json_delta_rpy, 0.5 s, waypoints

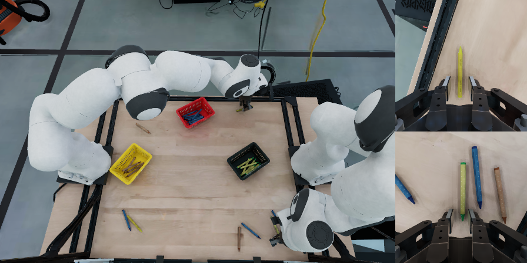R -289 -312 20, 0 0 -100, 33 -94 0, 23. L 304 -213 37, 3 -10 -100, -94 -33 1, 28. Camera -312 4 1016, 44 1 -90, 1 -100 -1

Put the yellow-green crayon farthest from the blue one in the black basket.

{"right": {"position": {"x": 0.1, "y": 0.0, "z": 0.0}}, "left": {"position": {"x": 2.3, "y": -7.4, "z": -12.9}, "rotation": {"roll": -1.3, "pitch": -0.7, "yaw": -0.4}}}
